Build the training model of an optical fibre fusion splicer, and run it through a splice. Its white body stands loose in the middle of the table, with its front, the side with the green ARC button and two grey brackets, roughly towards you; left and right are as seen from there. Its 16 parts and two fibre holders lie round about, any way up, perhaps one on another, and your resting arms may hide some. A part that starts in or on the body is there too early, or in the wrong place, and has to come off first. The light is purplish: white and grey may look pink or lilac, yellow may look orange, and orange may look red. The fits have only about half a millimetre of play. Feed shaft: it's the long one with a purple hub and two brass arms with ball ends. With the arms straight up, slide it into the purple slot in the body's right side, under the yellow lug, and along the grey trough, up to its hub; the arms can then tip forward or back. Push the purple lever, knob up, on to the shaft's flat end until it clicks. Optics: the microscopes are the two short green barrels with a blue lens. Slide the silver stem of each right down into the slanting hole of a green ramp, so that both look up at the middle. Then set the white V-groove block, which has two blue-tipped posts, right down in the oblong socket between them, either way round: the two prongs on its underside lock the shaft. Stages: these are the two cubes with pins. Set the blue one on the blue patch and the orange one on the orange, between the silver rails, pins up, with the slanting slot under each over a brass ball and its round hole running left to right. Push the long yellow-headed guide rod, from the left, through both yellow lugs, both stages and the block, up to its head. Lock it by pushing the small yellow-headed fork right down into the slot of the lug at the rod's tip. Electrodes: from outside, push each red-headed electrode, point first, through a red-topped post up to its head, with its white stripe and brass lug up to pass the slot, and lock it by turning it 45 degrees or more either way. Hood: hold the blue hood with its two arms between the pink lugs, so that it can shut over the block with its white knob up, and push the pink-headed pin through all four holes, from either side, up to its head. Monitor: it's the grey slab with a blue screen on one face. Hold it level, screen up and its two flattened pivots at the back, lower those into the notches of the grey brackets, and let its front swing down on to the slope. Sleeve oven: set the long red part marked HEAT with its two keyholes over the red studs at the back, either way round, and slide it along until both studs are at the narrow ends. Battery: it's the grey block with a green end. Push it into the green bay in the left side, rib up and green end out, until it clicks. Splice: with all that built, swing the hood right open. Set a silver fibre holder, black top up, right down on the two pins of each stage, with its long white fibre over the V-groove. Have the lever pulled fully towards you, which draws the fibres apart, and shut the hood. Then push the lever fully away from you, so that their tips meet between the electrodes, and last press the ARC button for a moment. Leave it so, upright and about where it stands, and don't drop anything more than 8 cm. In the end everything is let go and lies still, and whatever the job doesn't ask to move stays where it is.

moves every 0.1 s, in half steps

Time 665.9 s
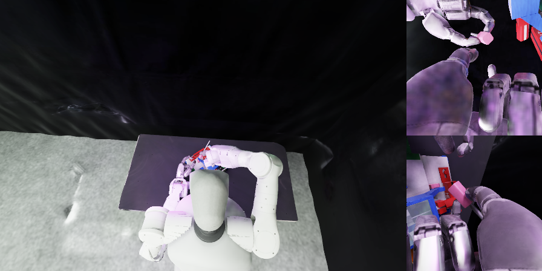C559 R505789390424560524437423492015e573692329 L490791380579496561446543572030e442787255

R494500500499502502500
R494500500
R494500500499504502500
R492500499e508512503
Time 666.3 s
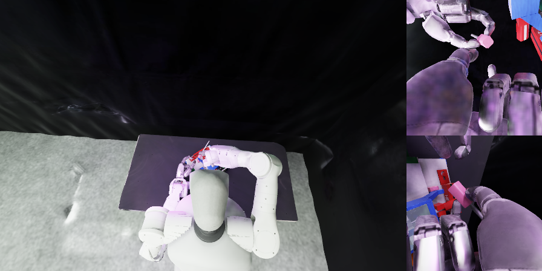C559 R503789390424559526437422493015e573693329 L490791380579496561446543572030e442787255

R492502499
R496502499500502500500
hold
hold
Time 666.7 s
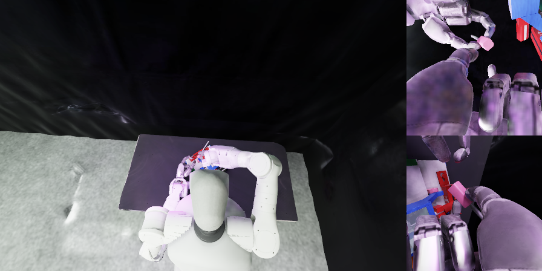C559 R503789390424559526438422494015e573694329 L490791380579496561446543572030e442787255

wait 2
L507500504502498501500
L513500511503496503500
L515498511
L511498510501498503500
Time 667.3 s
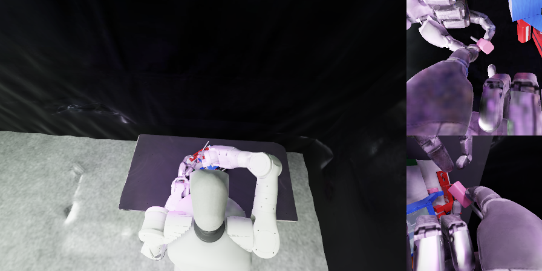C559 R503789390424559527437422494015e573694329 L492790382578496563444541572030e444788257

L509498510
L510498508502498501500
L509500505
L507498504e492500512
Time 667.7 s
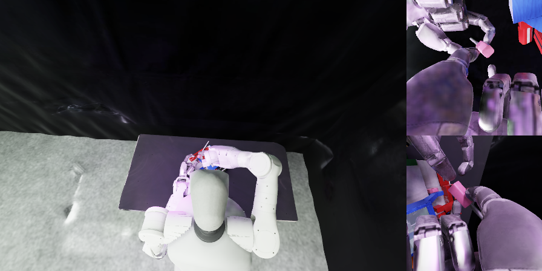C559 R503789390424559527437422494015e573694329 L494790384577497564443540571030e446789258

L506498506e489500513
L506500506
L506500506
L507500504
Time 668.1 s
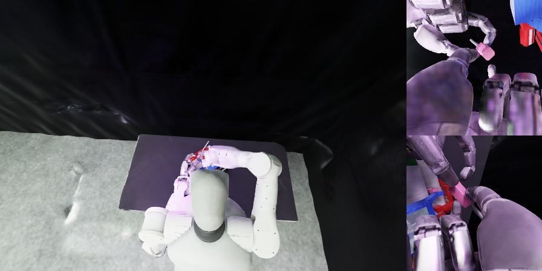C559 R503789390424559527437422494015e573694329 L495790385577496564443540572030e445789261

L507500504
L506500506
L506500506
L503500503
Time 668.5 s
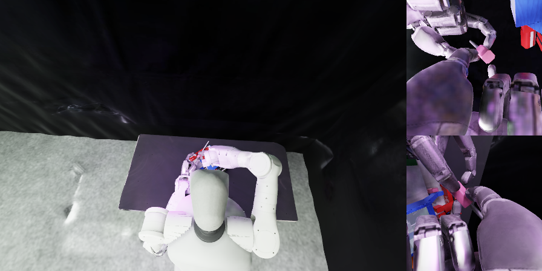C559 R503789390424559527437422494015e573694329 L497790386577496564443540572030e446789262

L503500503e490500509
L507500504e492500512
L507500504
L505500504
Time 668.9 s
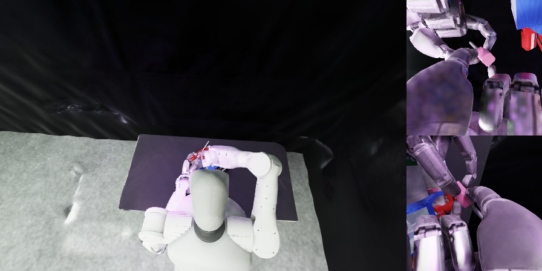C559 R503789390424559527437422494015e573694329 L498790387577496564443540572030e445789264

L503500503
L501500503501498503477
L502500501501498503477
L500502500500500500494
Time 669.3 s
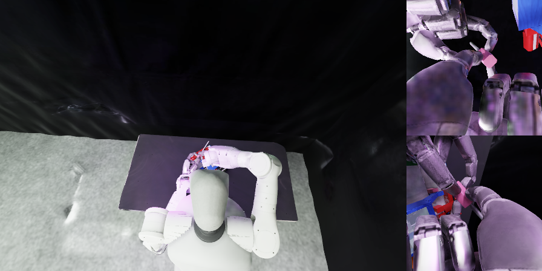C559 R503790390424559527437422494015e573694329 L499789387577496564442539572015e445789264

hold
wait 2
L500502500498500499506
hold
hold
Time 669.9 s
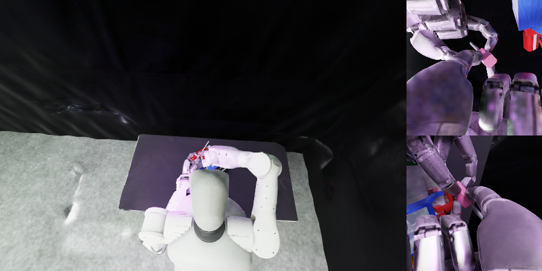C559 R503790390424559527437422494015e573694329 L499789387577496564442539572015e445789264

hold
hold
R500500500499500502517
R500500500499500502517
R500500500500500500508
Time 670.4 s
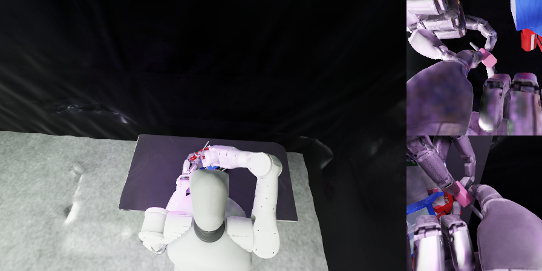C559 R503789390423559526438422494026e574694329 L498790387577497564442540571015e445789264

hold
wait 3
R507494498
R515488494
R521484494
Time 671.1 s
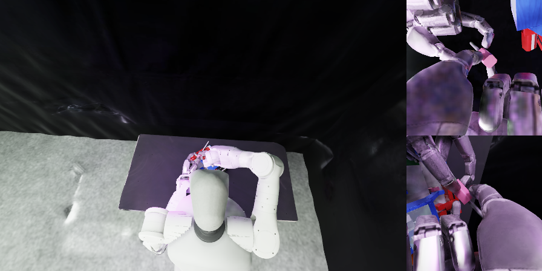C559 R504788389424559526438422494026e575693329 L498790387577497564442540571015e445789264

R523484495
R518486496
R518486496
R521484494
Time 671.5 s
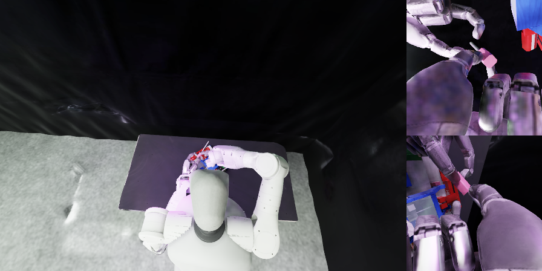C559 R509785388424559526438422494026e579690327 L498790387577497564442540571015e445789264

R522482493
R514488496
R504496501
hold
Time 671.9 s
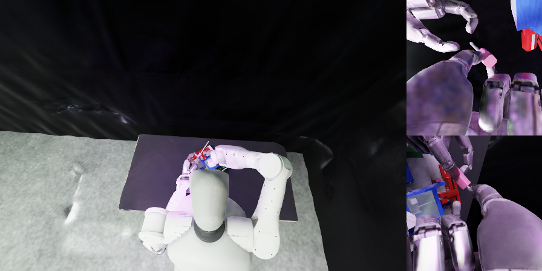C559 R511783387424559527438422494026e581688325 L498790387577497564442540571015e445789264

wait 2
R503502499503496499506 L489506496499502504500
R503502499504492499506 L480510491497504508500
R503500499506490500500 L476512490495504509500
R503500499506490500500 L476512490495504509500
